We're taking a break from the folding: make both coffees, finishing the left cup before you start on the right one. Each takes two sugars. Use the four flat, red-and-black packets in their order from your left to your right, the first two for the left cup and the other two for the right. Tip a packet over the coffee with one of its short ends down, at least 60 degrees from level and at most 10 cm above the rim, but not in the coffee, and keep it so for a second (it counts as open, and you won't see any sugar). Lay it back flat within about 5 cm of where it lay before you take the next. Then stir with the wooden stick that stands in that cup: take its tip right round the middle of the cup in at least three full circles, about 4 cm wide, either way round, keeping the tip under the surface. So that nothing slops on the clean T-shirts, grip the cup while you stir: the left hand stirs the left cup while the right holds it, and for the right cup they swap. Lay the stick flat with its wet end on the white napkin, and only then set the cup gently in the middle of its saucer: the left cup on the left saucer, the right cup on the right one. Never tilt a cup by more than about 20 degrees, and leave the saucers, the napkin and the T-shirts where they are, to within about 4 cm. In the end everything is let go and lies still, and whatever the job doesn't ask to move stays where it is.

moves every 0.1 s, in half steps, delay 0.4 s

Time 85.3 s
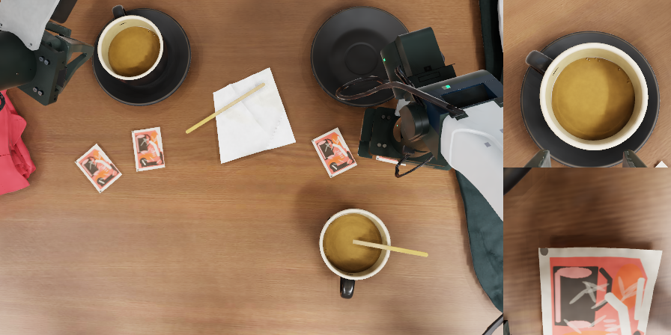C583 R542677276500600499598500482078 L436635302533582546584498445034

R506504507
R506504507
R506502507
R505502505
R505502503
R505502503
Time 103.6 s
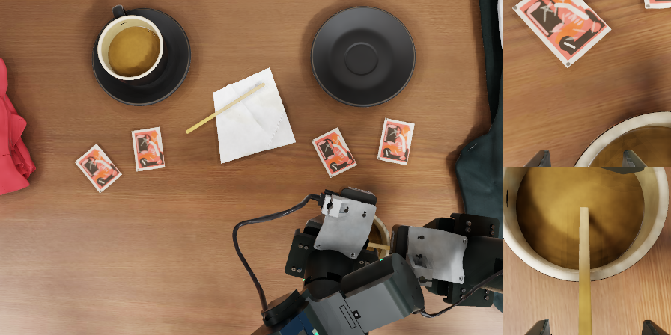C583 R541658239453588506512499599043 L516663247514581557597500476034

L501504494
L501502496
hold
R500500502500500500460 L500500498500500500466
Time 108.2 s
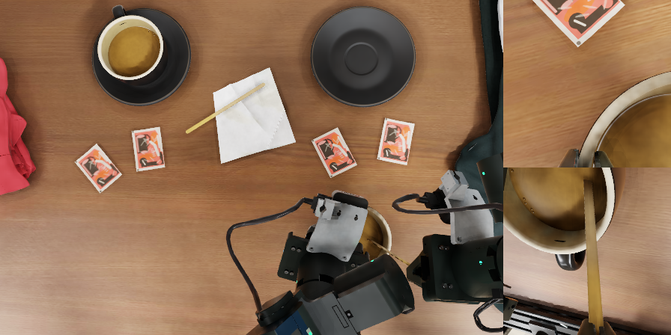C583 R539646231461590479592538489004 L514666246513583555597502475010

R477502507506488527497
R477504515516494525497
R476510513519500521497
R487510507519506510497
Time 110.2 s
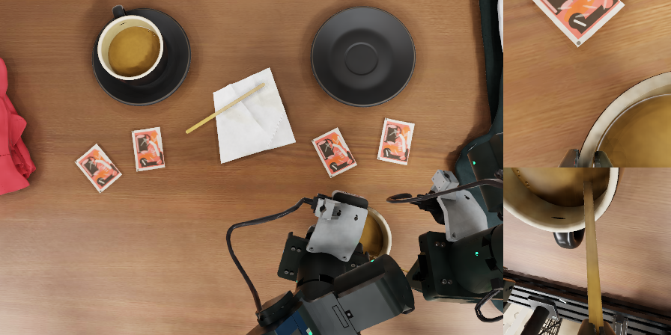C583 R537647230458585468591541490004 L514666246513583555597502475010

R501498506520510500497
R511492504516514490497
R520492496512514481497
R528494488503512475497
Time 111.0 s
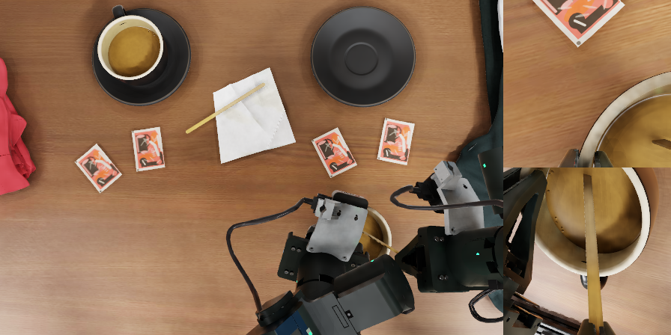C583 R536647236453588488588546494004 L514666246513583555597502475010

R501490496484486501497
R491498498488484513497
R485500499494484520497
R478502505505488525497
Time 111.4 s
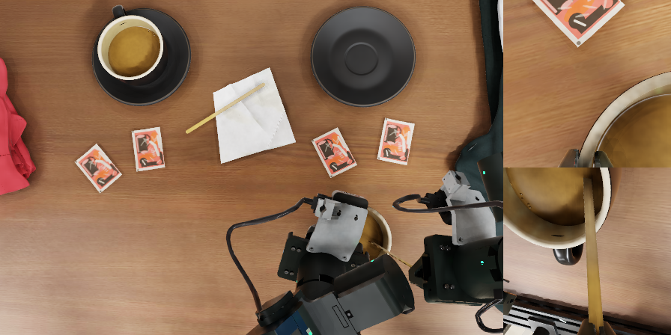C583 R539646231461589477592537488004 L514666246513583555597502475010

R475502509512492528497
R478506513517498523497
R483508508520502516497
R493504508521508504497
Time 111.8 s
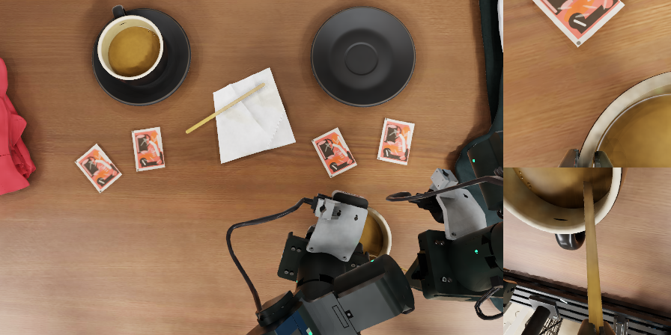C583 R537647230459586469591540490004 L514666246513583555597502475010

R503496505520512496497
R514492499514514487497
R523494495508514478497
R526494488501510475497
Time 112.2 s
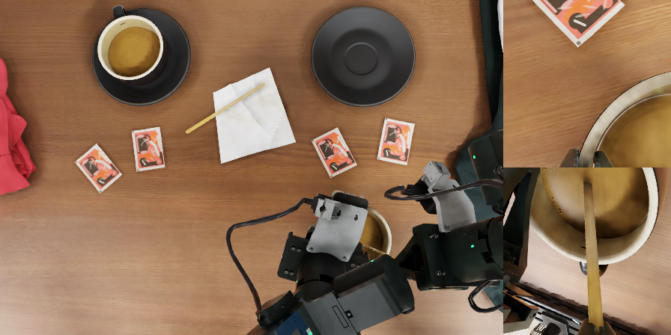C583 R534649234450584477586550495004 L514666246513583555597502475010

R525494484497506476497
R523492485495502478497
R515488495501500485497
R510484500500496490497
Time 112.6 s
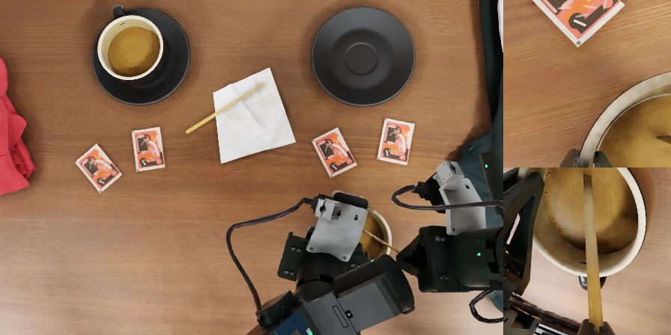C583 R536647236453587487588547493004 L514666246513583555597502475010

R507482496494494491497
R505482497492492493497
R504490501495494495497
R503494504501494496497
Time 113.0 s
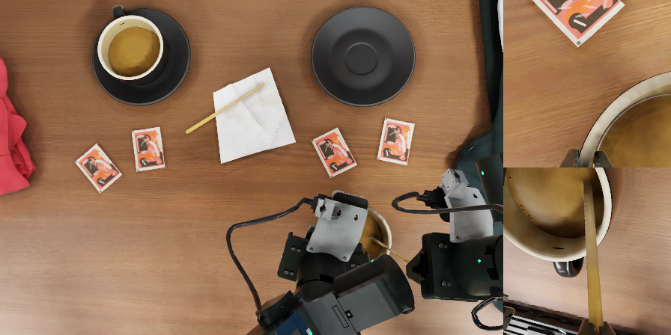C583 R539647232460590482592538489004 L514666246513583555597502475010

R503494505504494497497
R503494504504494497497
R503496504504494497497
R503496505504494497497
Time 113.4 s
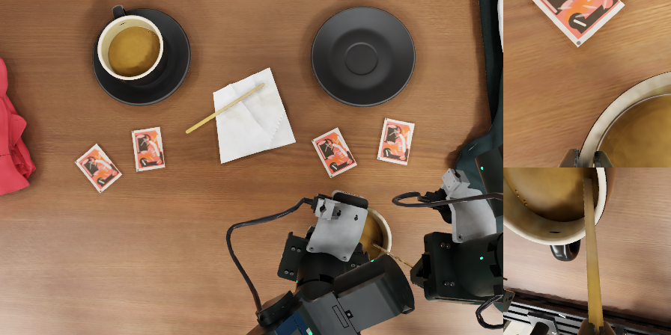C583 R539646231462590477592536487004 L514666246513583555597502475010

R503496504504494497497
R503498504
hold
hold
hold
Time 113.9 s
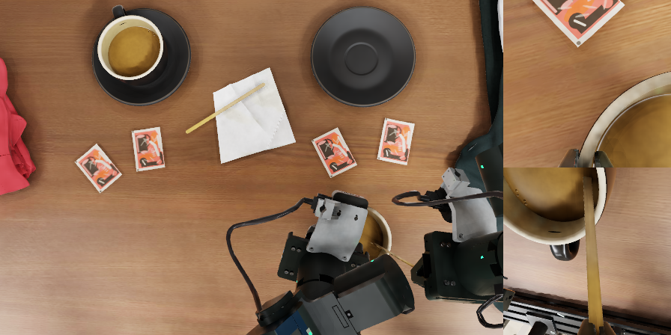C583 R539645232463590477593535489004 L514666246513583555597502475010

hold
R493500487493496504497
R487500476486492509497
R479504480488490519497
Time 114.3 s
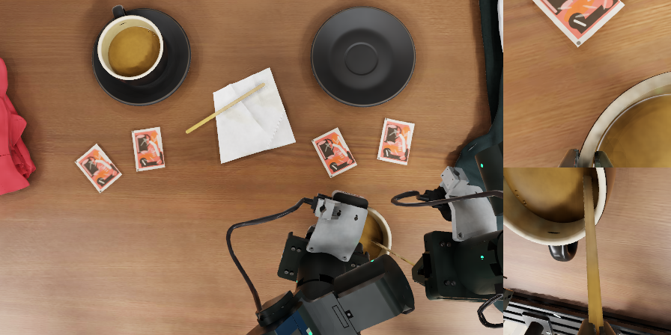C583 R539645232464590477593535491004 L514666246513583555597502475010

R475506487491492526497
R471508496500496529497
R467512501507500531497
R474516503511506524497
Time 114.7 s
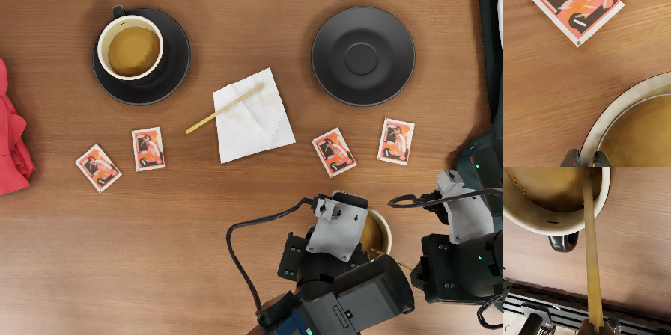C583 R538645230463588472593537492004 L514666246513583555597502475010

R482512502514510518497
R494504501516514507497
R504498499514518499497
R515496493508520488497
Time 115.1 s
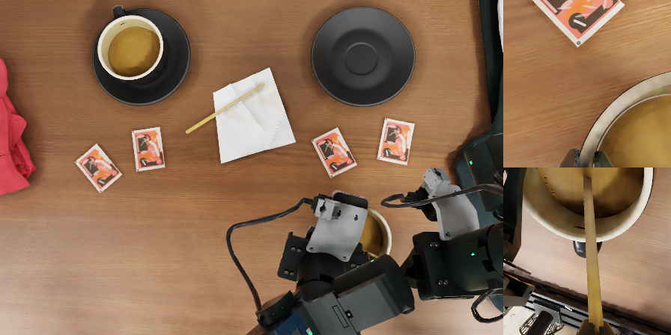C583 R534647232454585474588547497004 L514666246513583555597502475010

R524498487502520481497
R526498480491516477497
R525496474485510477497
R517490476480504484497
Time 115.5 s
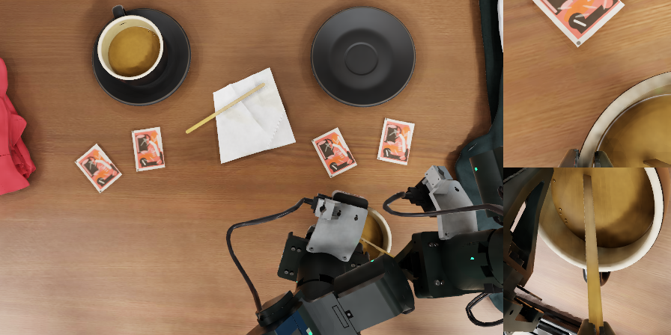C583 R534647234453587486588548498004 L514666246513583555597502475010

R510488488480498492497
R498494490480494504497
R490500492482490514497
R482504494488492523497
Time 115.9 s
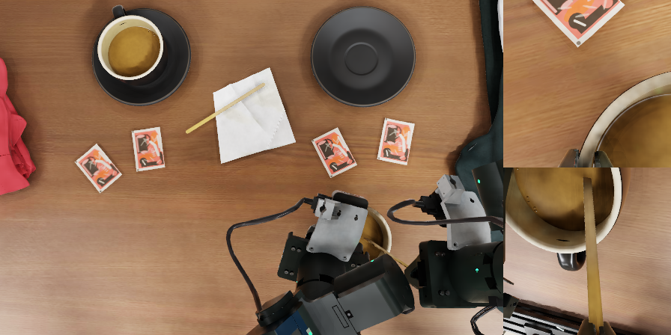C583 R538646231462591483592538493004 L514666246513583555597502475010

R477506497494494530497
R473508506504498530497
R471510508510502530497
R478514505513508522497
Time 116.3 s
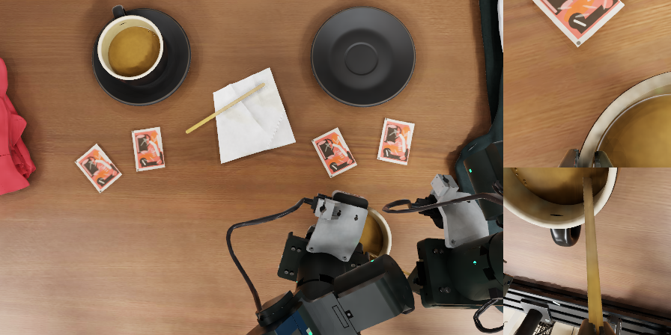C583 R538646229463588471593536493004 L514666246513583555597502475010

R486512501515514513497
R498502500515518503497
R508496498513520495497
R519496492505520485497
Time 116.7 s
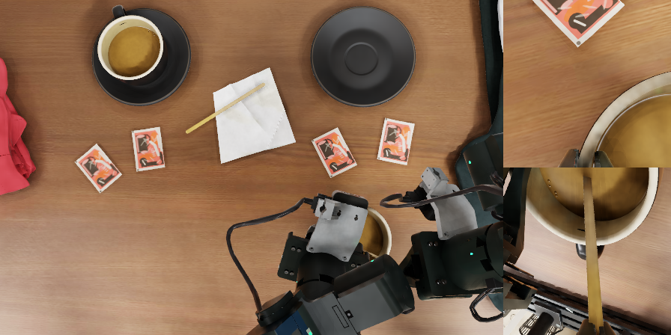C583 R534648232454585475588547498004 L514666246513583555597502475010

R525498484497518478497
R526496476489512478497
R523492475483508479497
R513486483483502489497
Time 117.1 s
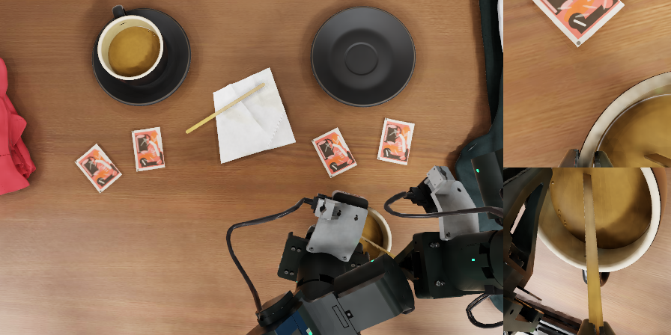C583 R534647234453587486588548498004 L514666246513583555597502475010

R504488491481496496497
R496496491479492508497
R488500492483490518497
R480506494491492526497
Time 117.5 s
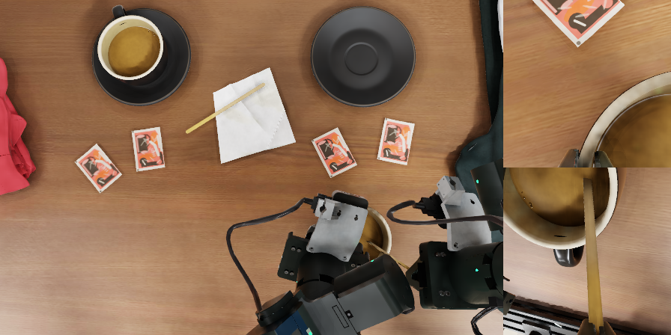C583 R538645230463591481593536492004 L514666246513583555597502475010

R474508501500494531497
R473508508508500529497
R473512506512504526497
R482514504512510518497
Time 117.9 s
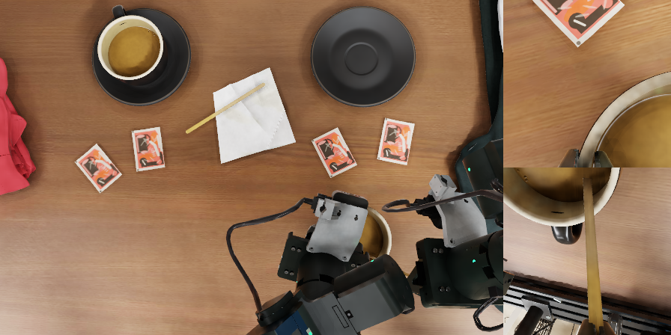C583 R537646229462587469592538493004 L514666246513583555597502475010

R490508502517516511497
R502498500515518501497
R511494496511522492497
R520496490501520484497
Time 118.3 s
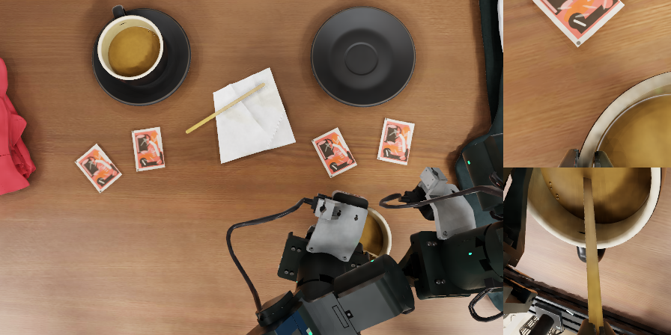C583 R534648232454585475588547498004 L514666246513583555597502475010

R527498482495518477497
R525496474485510479497
R522490477484506481497
R512486487484500491497
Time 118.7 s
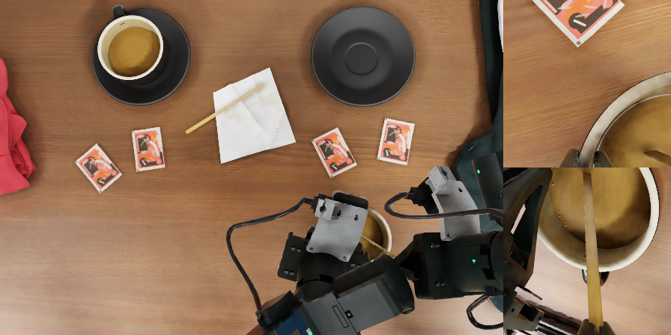C583 R534647235453587487588547498004 L514666246513583555597502475010

R502490489480494500497
R492500491482492510497
R486504493486490519497
R486502493490494520497
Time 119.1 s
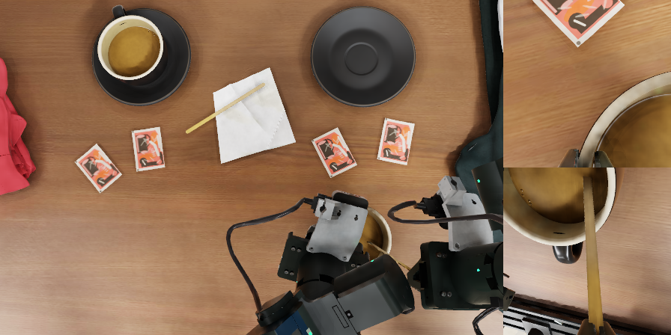C583 R539645230464591480593535492004 L514666246513583555597502475010

R489498496495498515497
R491496498498500511497
R494496499498502509497
R494496499498504509497
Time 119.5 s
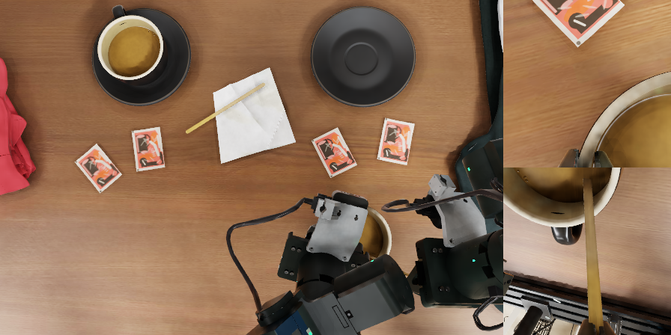C583 R538646229463588470593537493004 L514666246513583555597502475010

R494496499497504507497
R496498499499504506497
hold
hold
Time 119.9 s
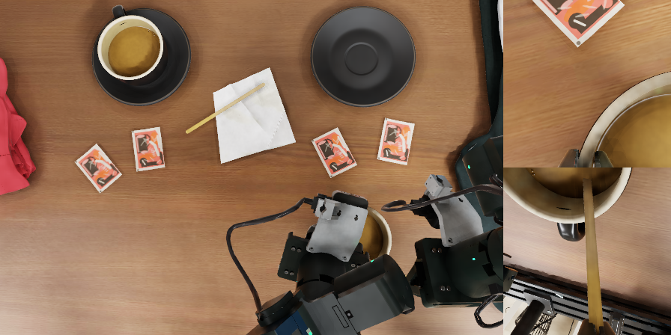C583 R537646228460586468591540495004 L514666246513583555597502475010

hold
hold
hold
R502502498
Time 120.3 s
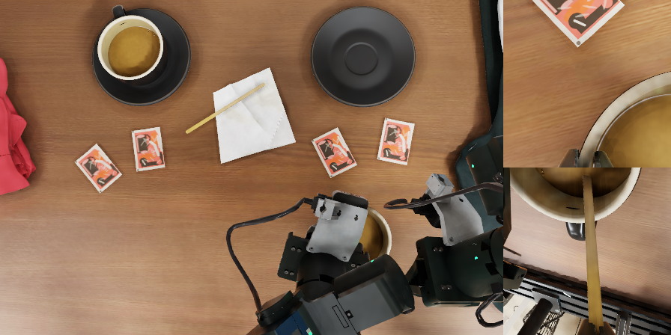C583 R536645229457585468590543493004 L514666246513583555597502475010

R501502496
R501502496
R501502496
hold
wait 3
